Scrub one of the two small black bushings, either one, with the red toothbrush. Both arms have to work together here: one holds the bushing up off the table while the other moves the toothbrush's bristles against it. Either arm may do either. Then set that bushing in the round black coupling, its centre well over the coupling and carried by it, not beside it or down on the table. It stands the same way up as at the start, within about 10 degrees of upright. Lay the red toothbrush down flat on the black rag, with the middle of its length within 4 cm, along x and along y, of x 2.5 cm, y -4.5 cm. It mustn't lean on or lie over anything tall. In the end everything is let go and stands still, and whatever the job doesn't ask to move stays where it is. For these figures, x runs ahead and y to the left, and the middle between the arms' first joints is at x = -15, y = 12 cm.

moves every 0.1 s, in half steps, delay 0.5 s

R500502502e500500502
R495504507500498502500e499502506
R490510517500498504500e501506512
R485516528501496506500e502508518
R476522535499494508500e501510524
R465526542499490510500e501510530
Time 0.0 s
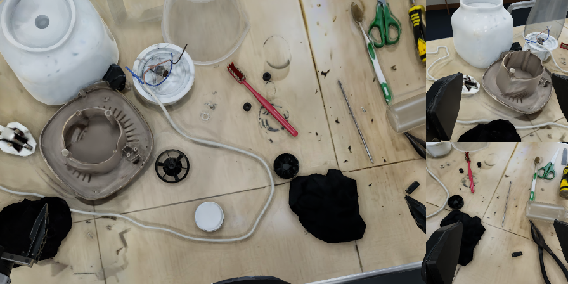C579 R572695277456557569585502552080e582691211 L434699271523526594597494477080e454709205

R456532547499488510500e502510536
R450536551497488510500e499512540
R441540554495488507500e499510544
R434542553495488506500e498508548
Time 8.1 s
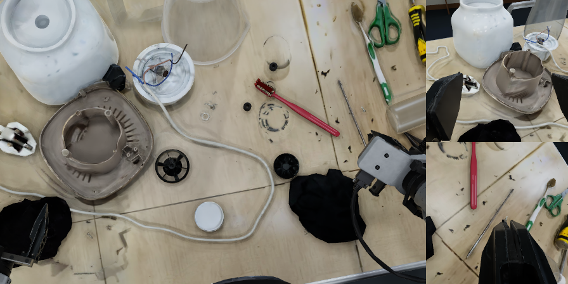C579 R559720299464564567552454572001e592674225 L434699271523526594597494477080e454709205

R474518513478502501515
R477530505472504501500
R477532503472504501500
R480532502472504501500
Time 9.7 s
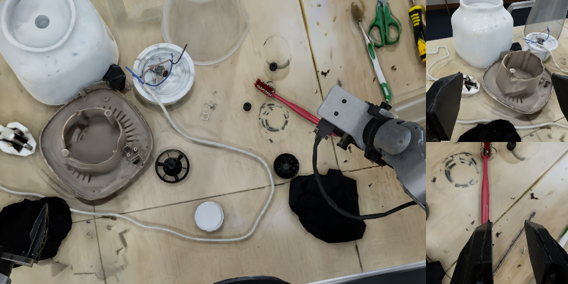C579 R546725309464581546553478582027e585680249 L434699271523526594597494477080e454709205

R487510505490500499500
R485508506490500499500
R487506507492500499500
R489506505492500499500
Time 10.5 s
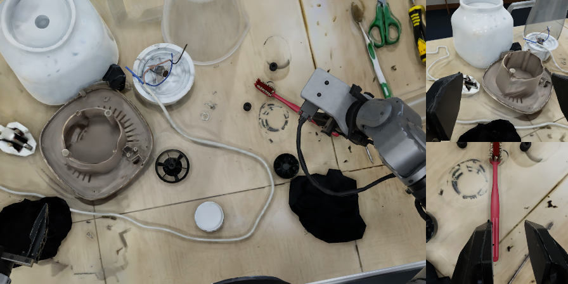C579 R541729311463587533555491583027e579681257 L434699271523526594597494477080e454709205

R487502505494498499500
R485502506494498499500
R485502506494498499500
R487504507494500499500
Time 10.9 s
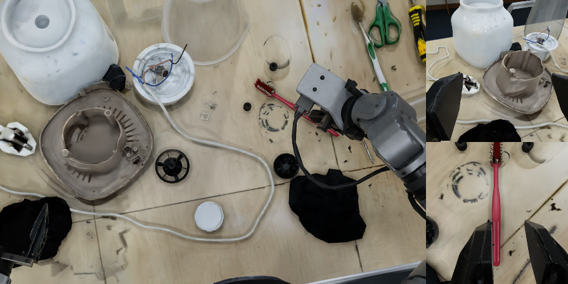C579 R540730312464588530556495583027e577681260 L434699271523526594597494477080e454709205

R487502507494500499500
R487500505
R492498503
R492498501
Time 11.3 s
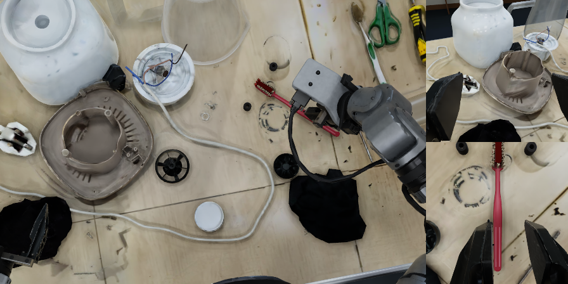C579 R539731313463589527555498583027e575681262 L434699271523526594597494477080e454709205

R492496503
R492496503
R492496503
R494498501
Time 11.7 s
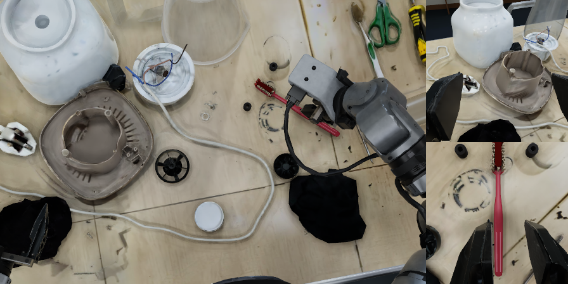C579 R538732314464590524556500583027e573681263 L434699271523526594597494477080e454709205

hold
hold
hold
hold
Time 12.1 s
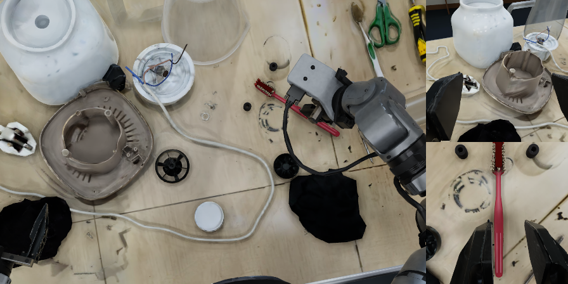C579 R537732314464590524556500583027e573681264 L434699271523526594597494477080e454709205

R498506500494500497500 L512500503500502502460
R498514498491500493500 L523500507499504506460
R498522496489500489500 L531500510499506508469
R503526494489502487500 L533500510499508508489
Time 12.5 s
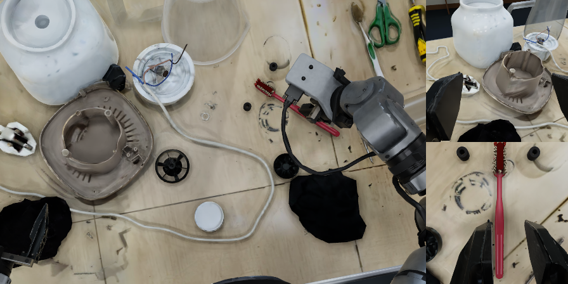C579 R537731314464590524555500583027e572681264 L434699271523526594597494477080e454709205

R502524496489502487500 L533500510499508508500
R502522496489502487500 L533502508497506508500
R504522496489500487500 L533502508497506508500
R504522496489502487500 L533502510497506508500
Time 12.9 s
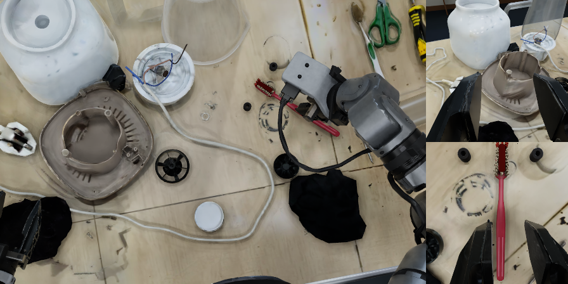C579 R536733314466592521555502584027e570681266 L437698272525526593597496475038e455709205

R506520499490502485500 L533500510499506508500
R504518496489502487500 L533502510499506508500
R506516497490500485500 L533502510499506508500
R508516497489502487500 L533502510499506508500e495496493
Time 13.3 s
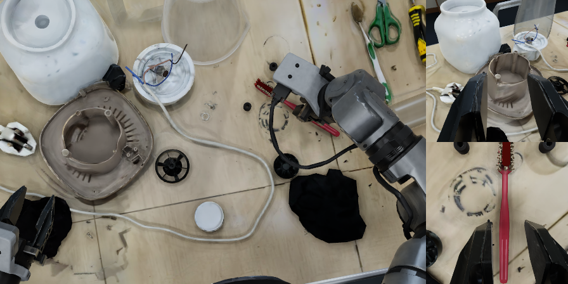C579 R535737313473595515555503583027e566681268 L443698273529527592595500470036e456710205

R508514499493502489500 L533500510499506508500e493494495
R506514499497500494500 L535500510499508506500
R504510500 L537498510499510506500
R502508500 L535498510499508506500
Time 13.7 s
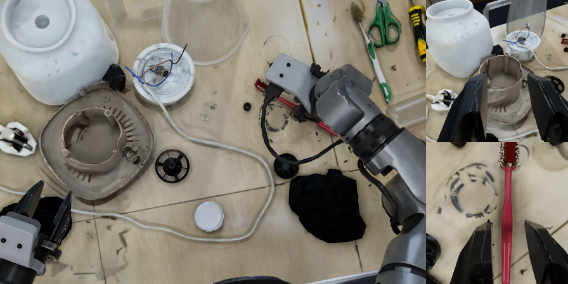C579 R535739313480597510556504583027e561680271 L449698275531529590594505466036e456710205

R502506500 L535498510499508508500
R500506500 L535498510499508508500
R502506498 L533498510499508508500
R502506498 L539498509499508508500
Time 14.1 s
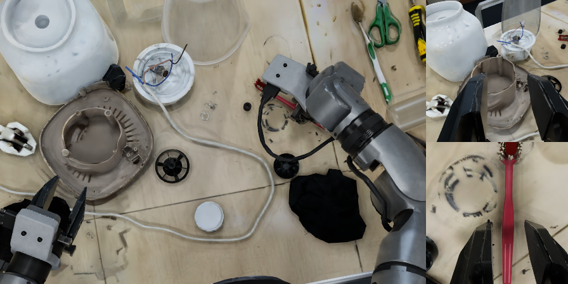C579 R536741313484598507557504582027e558680272 L454699277532531589593508463036e455709205

R502504498 L543496509501510506500
R502504498500500500479 L547492511504512504500
R502504498500500500479 L541492511504510502500
R500502500500500500489 L539496509502508504500
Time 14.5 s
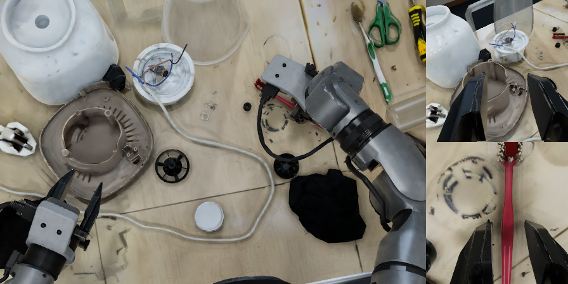C579 R536742313484598507557504582027e558680272 L458699278534534588591512460036e453708205

L537498508502508504500e465462508
L535498508502508504500
L529498507502506504500
L523496507502504504500e480478518
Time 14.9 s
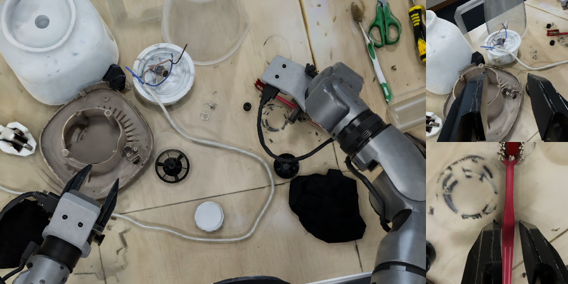C579 R536742313484599507556504582010e558681272 L465699280537536586588517455036e444700202

L524498505500506504500
L523494507502504502500
L519496506502504502500
L516500504
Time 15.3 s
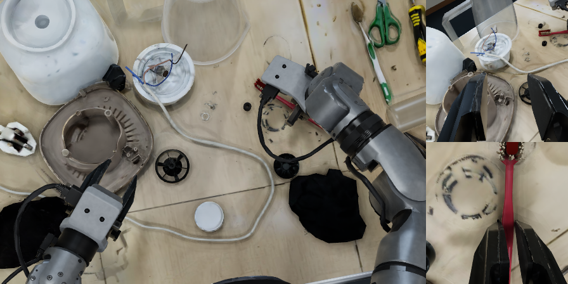C579 R536742313484598507556504583010e558681272 L471699281539538584586519452036e439695204

L515498506502504504500
L513498506502504504500e488484515
L510498503e487480511
L508496503502502502500
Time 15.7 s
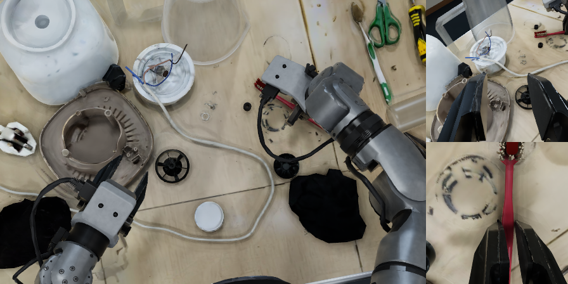C579 R536742313484598507556504582010e558681272 L474699282540539583584521449036e437693207

L505496507
L505496509
L505498507502500504500
L505500507e490482513
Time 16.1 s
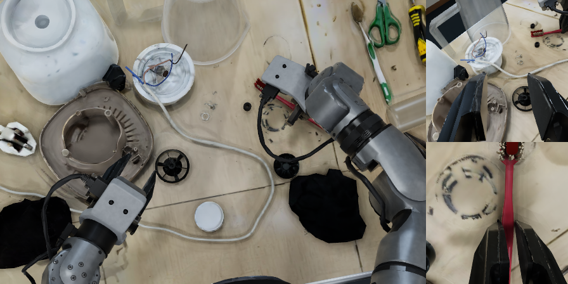C579 R536742313484598507556504582010e558681272 L477700282542541581582523447036e435691209

L506500505e488478513
L507496507502502502500
L507494509
L505496509
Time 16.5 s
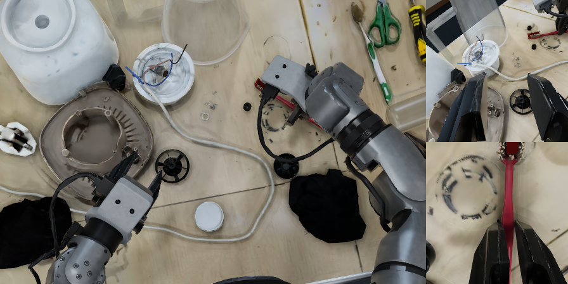C579 R536742313484598507556504582010e558681272 L479699283542540581581523446036e434689211

L503498508502500502500
L501498508e495488509
L497496506e495488507
L495494506
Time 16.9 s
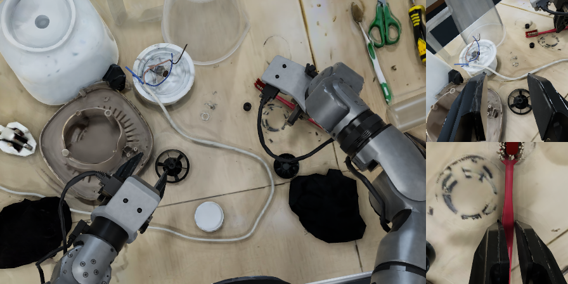C579 R536742313484598507556504582010e558681272 L480700283543542580580524445036e433687213

L495492507
L495494507
L495494506
L498494504
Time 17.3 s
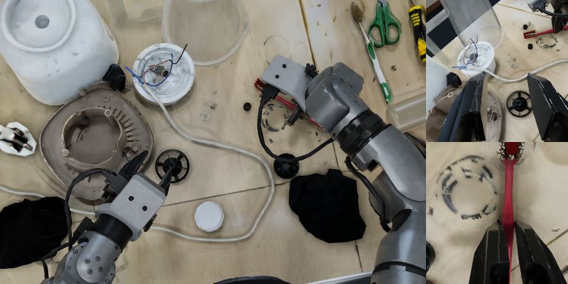C579 R536742313484598507556504582010e558681272 L482701283543543579579525444036e433687214

L498496504
L498498502
hold
hold
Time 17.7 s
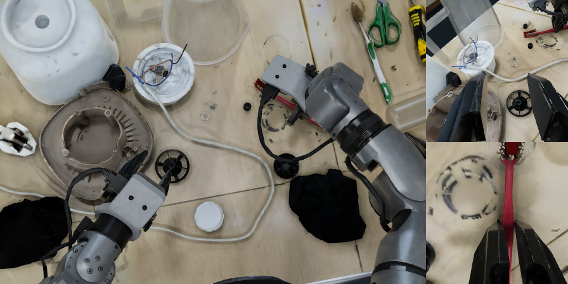C579 R536742313484598507556504582010e558681272 L482700284543542580579525444036e432686214

hold
hold
R502496500 L510502501502500500500
R502490500 L515504506504498500500
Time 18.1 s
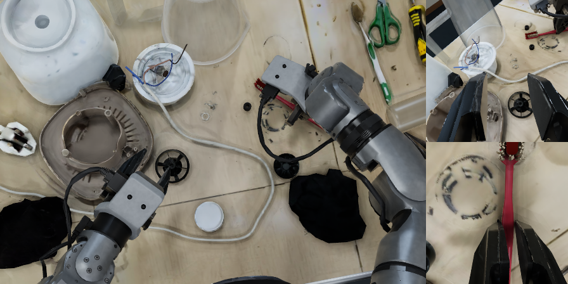C579 R536742313484598507556504582010e558681272 L481700284543541580580525445036e432686215

R502480500 L521510507506496501500
R500472500 L519514506506496503500
R496464502502502504490 L518514504504496502500
R492460501 L516512504504498502500e502506514
R490462501501504506504 L514512502504498502500e501500510
